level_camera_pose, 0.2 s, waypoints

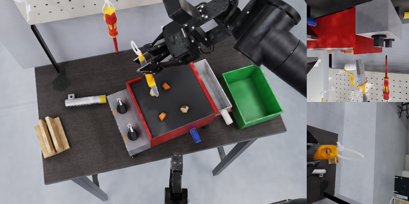R -21 621 356, -82 52 -23, -28 -2 96, 24. L 61 816 179, 7 0 100, 0 -100 0, 28. Camera 953, 0 92 39, 100 0 0
R495655339418552477472498596024 L515704295507500600500400500028

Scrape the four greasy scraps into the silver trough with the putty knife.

R492655338420553472466498594000 L515704295507500600500400500030
